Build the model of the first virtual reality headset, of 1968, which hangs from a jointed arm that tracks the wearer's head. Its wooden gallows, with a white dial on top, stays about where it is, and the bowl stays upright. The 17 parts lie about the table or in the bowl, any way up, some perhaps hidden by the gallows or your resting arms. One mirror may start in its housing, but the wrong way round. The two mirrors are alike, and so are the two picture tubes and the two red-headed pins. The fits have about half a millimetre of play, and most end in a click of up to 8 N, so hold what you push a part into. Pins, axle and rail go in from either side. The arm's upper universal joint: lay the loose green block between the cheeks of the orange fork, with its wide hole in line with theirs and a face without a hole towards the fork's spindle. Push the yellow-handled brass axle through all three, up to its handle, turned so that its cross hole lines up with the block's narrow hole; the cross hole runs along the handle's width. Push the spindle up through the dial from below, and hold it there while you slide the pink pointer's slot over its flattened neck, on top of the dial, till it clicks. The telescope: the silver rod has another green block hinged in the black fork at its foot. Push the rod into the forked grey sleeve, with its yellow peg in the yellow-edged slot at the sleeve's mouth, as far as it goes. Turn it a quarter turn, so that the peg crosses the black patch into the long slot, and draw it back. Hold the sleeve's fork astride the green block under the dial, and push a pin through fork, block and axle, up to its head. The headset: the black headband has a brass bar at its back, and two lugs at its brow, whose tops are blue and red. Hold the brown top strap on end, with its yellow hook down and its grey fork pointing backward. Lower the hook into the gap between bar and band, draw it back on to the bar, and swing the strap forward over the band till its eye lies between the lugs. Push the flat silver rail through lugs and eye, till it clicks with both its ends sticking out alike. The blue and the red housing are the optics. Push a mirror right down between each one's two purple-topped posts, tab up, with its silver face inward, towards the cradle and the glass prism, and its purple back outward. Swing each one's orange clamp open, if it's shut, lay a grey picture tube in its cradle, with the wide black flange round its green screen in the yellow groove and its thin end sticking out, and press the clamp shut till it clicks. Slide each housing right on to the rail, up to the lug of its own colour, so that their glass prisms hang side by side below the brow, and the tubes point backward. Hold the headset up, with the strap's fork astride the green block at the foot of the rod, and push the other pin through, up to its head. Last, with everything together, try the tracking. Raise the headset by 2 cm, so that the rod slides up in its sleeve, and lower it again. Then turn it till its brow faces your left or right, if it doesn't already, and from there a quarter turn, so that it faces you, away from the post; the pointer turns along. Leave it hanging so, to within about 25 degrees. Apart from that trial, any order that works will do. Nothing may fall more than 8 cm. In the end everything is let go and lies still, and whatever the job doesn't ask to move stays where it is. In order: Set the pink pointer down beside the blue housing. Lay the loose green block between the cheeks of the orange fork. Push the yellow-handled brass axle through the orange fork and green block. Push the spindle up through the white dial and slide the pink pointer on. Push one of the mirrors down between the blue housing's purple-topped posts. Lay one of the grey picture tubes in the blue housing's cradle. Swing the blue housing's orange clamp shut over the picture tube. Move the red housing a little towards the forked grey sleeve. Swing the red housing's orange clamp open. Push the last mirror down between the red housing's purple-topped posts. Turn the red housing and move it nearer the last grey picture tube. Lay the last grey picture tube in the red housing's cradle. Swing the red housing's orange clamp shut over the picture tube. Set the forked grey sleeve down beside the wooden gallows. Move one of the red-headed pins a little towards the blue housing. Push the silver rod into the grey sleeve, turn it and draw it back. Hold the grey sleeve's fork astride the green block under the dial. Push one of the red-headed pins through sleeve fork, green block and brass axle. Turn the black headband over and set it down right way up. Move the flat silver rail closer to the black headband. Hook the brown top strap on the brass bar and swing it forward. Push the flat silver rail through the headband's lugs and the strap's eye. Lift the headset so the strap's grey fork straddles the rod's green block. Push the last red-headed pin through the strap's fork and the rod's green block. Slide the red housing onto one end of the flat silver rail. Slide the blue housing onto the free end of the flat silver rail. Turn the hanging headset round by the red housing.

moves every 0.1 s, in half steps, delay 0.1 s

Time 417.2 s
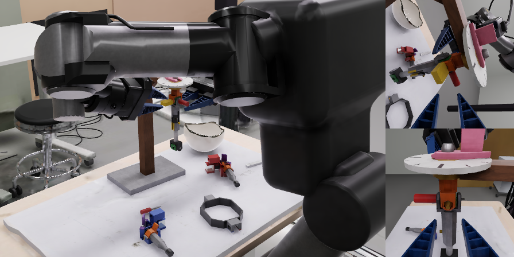C523 R491628577434515427426499567033e593587607 L483618560565534568549413497022e450560459

R507496509
R507496509
R505496509
R505496509
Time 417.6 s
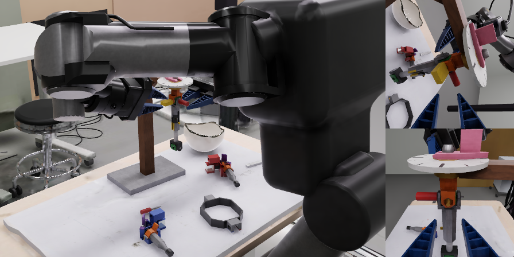C523 R493628578434515427426499567033e594586607 L483618560565534568549413497022e450560459

R503498506
hold
hold
hold
